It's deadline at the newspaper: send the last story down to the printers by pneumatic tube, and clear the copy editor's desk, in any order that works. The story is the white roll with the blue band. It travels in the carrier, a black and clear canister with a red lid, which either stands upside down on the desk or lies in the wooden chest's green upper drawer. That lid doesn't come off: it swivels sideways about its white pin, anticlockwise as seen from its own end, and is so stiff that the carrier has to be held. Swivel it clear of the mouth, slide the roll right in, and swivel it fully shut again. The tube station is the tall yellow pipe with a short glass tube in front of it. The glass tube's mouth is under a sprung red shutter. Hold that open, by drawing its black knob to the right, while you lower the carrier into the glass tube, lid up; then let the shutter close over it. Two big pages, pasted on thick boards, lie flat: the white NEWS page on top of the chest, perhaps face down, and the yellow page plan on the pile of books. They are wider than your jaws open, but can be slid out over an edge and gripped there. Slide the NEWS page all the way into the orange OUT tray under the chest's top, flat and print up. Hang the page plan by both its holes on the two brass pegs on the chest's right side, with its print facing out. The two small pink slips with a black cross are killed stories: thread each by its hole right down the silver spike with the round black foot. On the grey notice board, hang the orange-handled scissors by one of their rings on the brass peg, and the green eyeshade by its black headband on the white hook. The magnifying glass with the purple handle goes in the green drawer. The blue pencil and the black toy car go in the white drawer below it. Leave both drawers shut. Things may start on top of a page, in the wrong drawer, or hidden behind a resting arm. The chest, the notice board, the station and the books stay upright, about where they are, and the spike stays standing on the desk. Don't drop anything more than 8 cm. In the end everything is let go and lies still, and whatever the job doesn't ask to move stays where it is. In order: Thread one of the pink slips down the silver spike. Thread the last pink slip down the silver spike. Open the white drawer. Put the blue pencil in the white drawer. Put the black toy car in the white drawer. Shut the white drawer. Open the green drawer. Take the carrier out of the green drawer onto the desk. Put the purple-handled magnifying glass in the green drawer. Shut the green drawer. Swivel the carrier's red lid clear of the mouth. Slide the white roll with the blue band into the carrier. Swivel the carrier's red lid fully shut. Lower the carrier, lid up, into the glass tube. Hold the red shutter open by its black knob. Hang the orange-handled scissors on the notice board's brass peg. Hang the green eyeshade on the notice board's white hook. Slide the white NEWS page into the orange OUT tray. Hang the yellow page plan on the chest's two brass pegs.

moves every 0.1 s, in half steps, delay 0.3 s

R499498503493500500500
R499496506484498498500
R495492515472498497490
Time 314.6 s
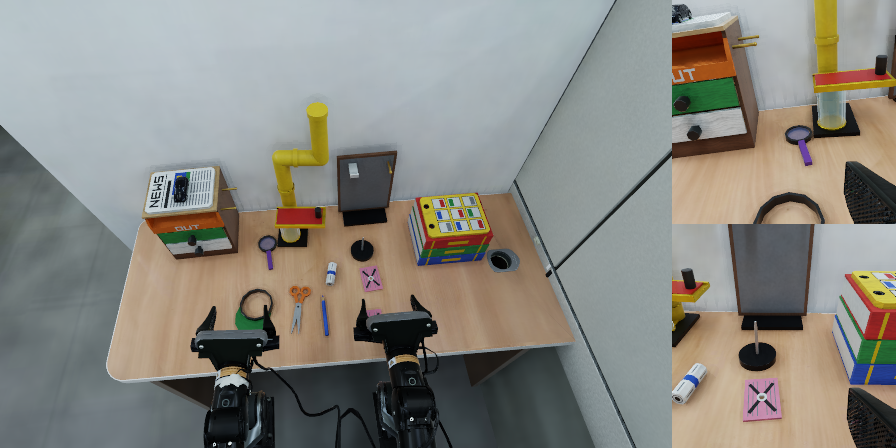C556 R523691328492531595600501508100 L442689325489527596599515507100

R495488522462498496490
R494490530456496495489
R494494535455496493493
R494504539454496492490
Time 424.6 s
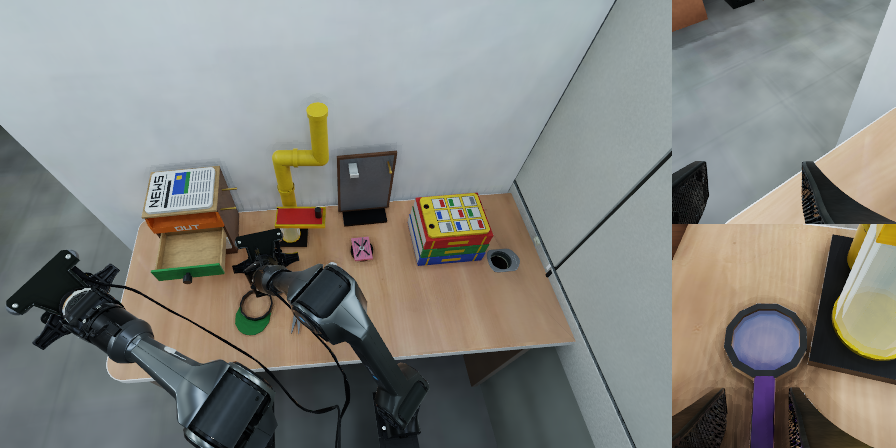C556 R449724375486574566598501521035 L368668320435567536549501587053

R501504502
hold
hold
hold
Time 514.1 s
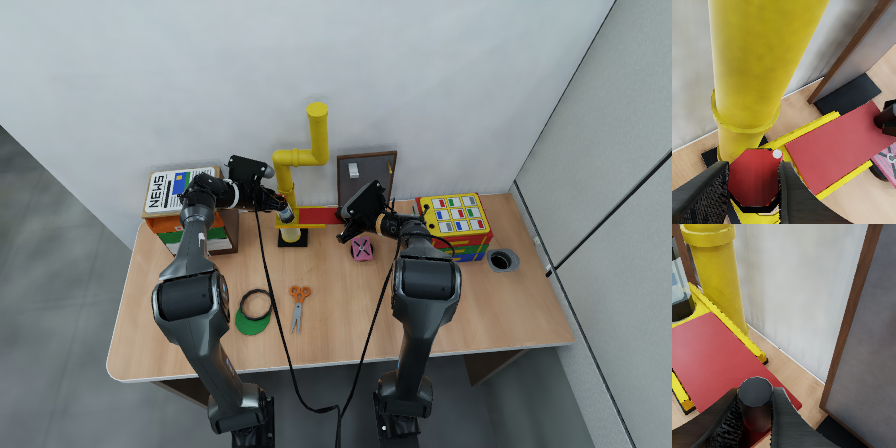C556 R499698392433547557565501576017 L458689395545576546584480450029

L507502496509498518500
L508502497508498516500
L508502497508498516500
L508502497507500515500
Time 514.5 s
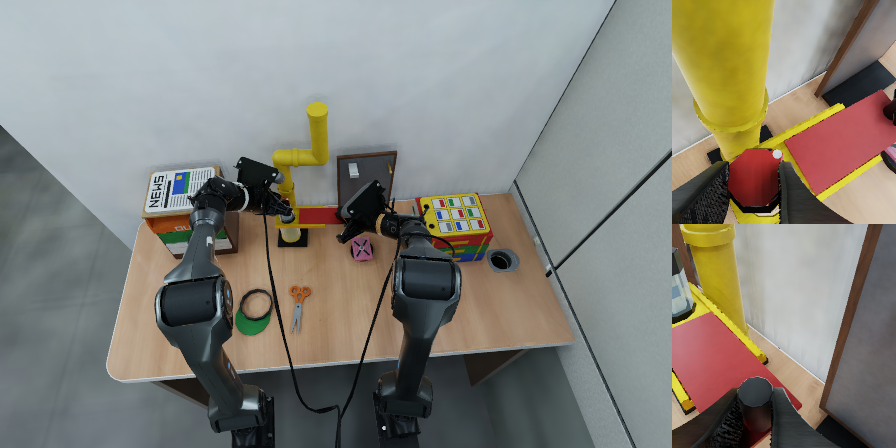C556 R499698392433547557565501576017 L459691394538579549585490449029

L508502497506500513500
L505500497503500508500
L503500498
L502496499
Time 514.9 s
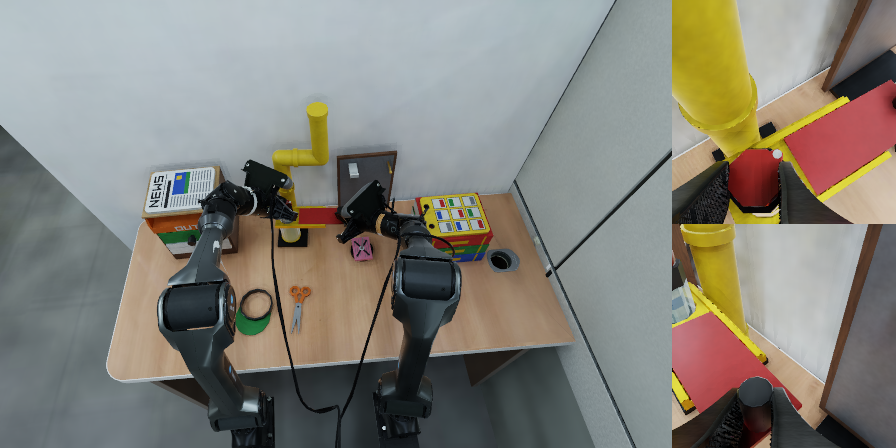C556 R499698392433547557565501576017 L461692394532580551586498448029

L502494499
L502494499
L502494499
L502494499
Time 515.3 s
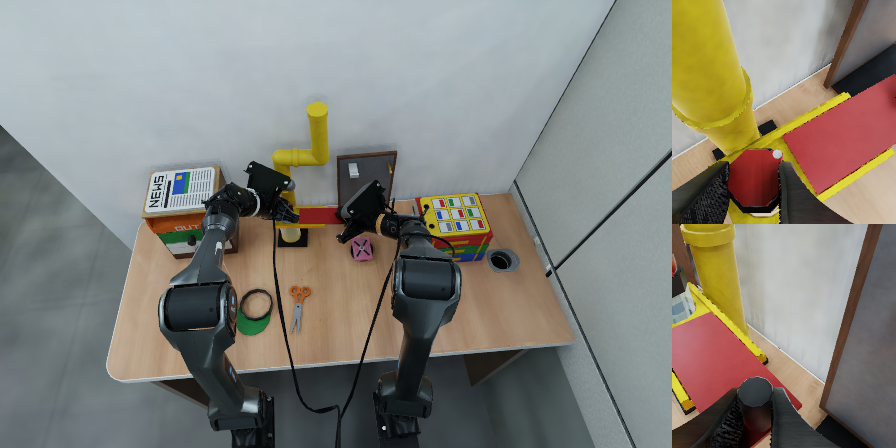C556 R499698392433547557565501576017 L461693394531580551586499449029

L502494499
L500494500
L500496500
hold
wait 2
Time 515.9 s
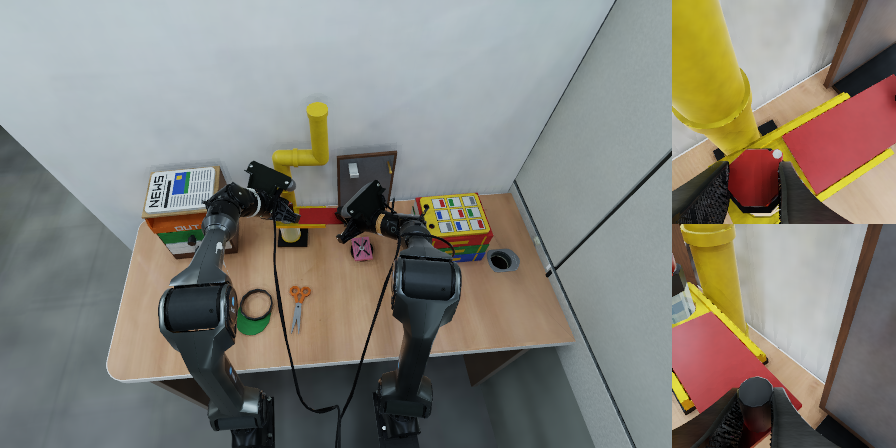C556 R499698392433547557565501576017 L461693393531580551586500449029

L500504500
L500512500
L498524501
L499534503
L499542503
L500548504
L500544504
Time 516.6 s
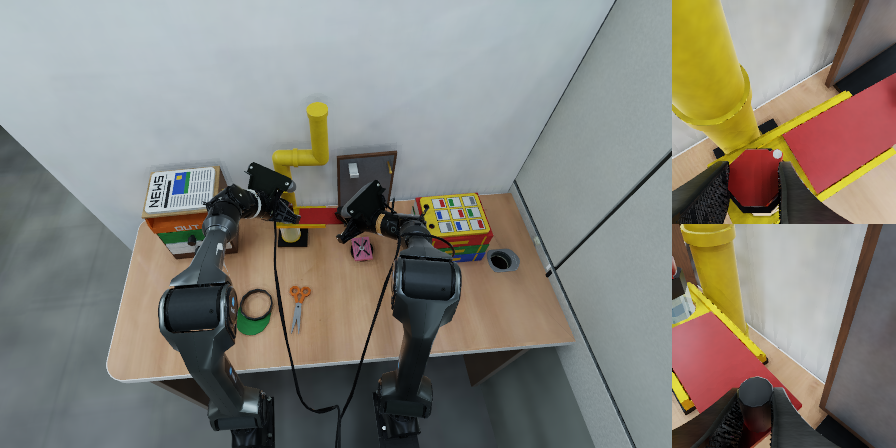C556 R499698392433547557565501576017 L461695393530580552586501449029

L499536503
L499524503
L499516503
L498512501500500500514
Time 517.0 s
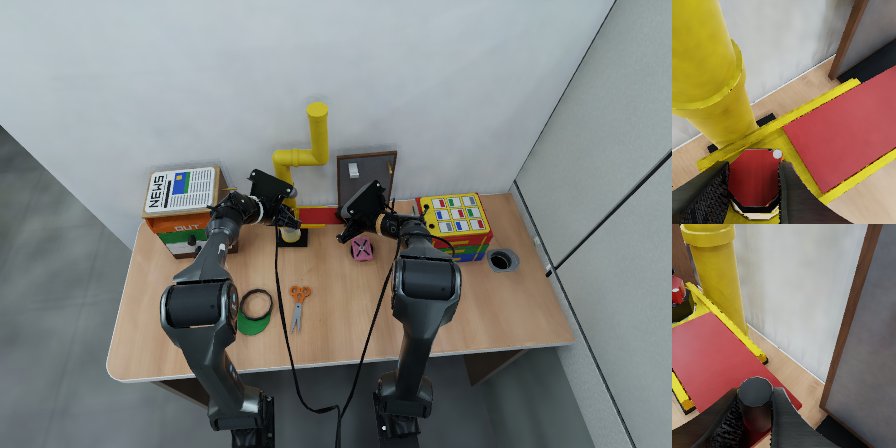C556 R499698392433547557565501576017 L461700393530580552586501449029

L498512501500500500514
L500512500499500498509
L501512497
L501512497
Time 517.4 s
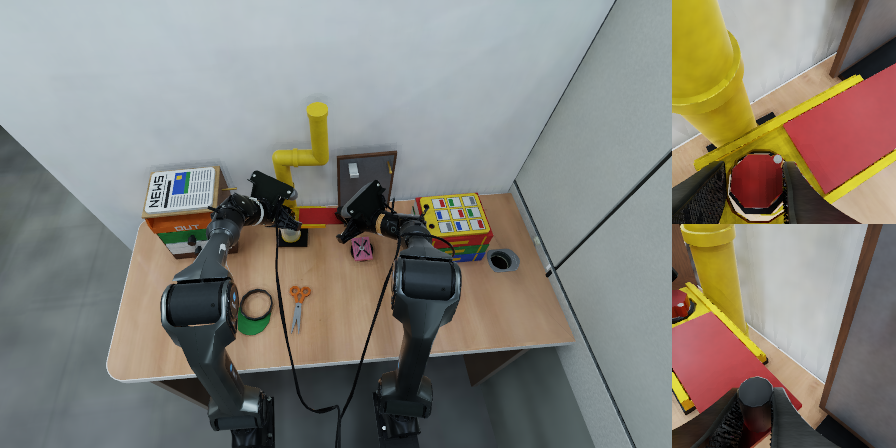C556 R499698392433547557565501576017 L461700394530579553586501449041

L498510497
L496498493
L495486492
L491466487
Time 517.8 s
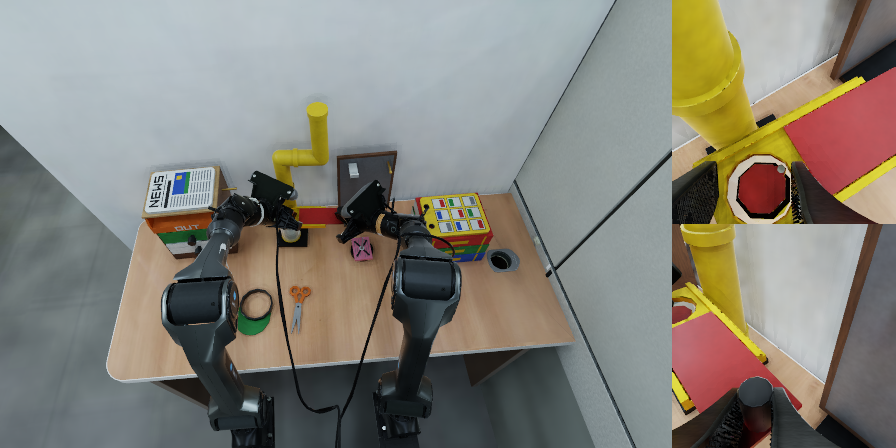C556 R499698392433547557565501576017 L461701394531579553586501449042

L489448479
R491500501 L486442483
R481500500 L487446487
R462500501 L487452492
